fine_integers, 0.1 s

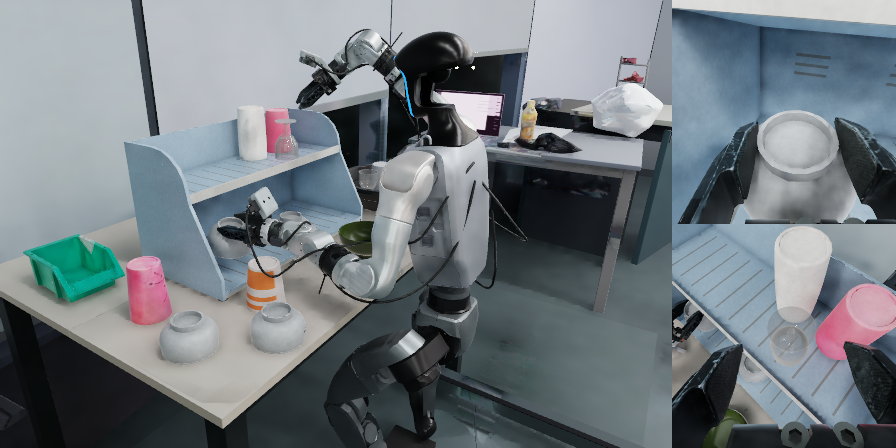R 401 -94 344, 59 49 -65, 64 -77 0, 76. L 377 205 128, 99 15 3, 14 -99 8, 56. Camera -343 922 528, 49 -78 -37, -85 -53 0
40075,-9394,34359,-24616,-8887,-11426,7588,37718,20482,12841,-21415,-2427,-22186,5559

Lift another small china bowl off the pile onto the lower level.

40073,-9382,34334,-24618,-8892,-11416,7596,40296,18681,11433,-21129,-1995,-22147,3786
